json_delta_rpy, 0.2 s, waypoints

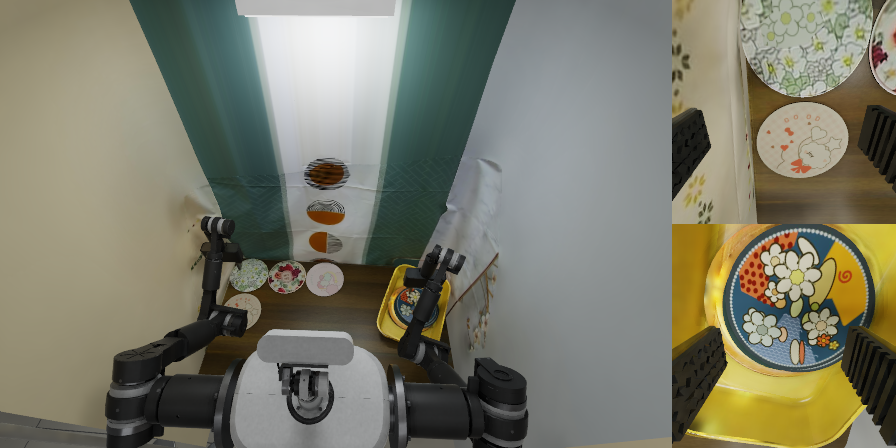R 473 -367 144, 0 0 -100, -5 -100 0, 62. L 548 427 171, 0 0 -100, 0 -100 0, 80. Camera -109 -58 1276, 63 3 -77, 4 -100 -1

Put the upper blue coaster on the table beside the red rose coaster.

{"right": {"position": {"x": -0.9, "y": 0.5, "z": -0.8}, "rotation": {"roll": 0.1, "pitch": 0.1, "yaw": 0.1}, "grip": 0.76}, "left": {"position": {"x": 19.1, "y": -28.6, "z": -6.7}, "rotation": {"roll": -0.3, "pitch": -0.3, "yaw": -0.5}}}
